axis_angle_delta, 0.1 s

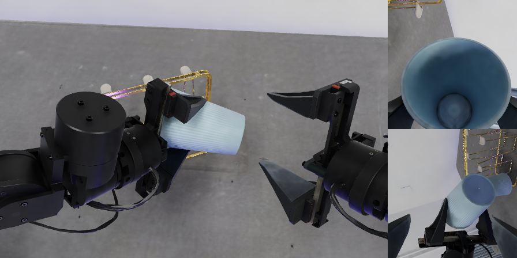R 243 -109 295, 65 71 -26, -36 -2 -93, 87. L 289 -11 247, 76 -56 -32, 25 -20 95, 72. Camera -39 -49 622, 65 7 -76, 11 -99 0

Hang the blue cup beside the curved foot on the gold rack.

right position: 0.0 0.0 0.0; rotation: -0.98 -0.20 -0.02 0.1; gripper: 8.8
left position: -0.2 0.2 1.4; rotation: -0.85 0.36 0.38 7.3; gripper: 5.6
